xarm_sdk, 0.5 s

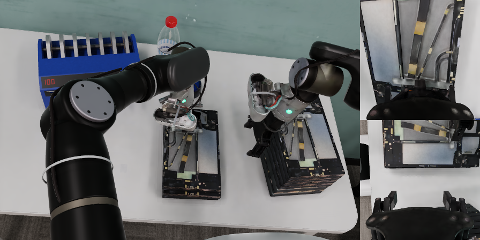R 407 -100 179, 2 21 -98, 100 -8 0, 70. L 497 39 73, -2 -19 -98, 10 98 -19, 0. Camera -4 206 932, 52 -15 -84, -7 -99 13
right.set_servo_cartesian([406.9, -99.9, 178.7, 179.7, -12.0, 85.3])
right.set_gripper_position(850)
left.set_servo_cartesian([497.0, 39.1, 73.2, -169.1, 0.1, 174.2])
left.set_gripper_position(0)

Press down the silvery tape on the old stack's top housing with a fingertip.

right.set_servo_cartesian([406.9, -94.3, 176.8, 179.9, -12.1, 85.0])
left.set_servo_cartesian([494.9, 39.9, 62.9, -169.2, -0.1, 174.2])
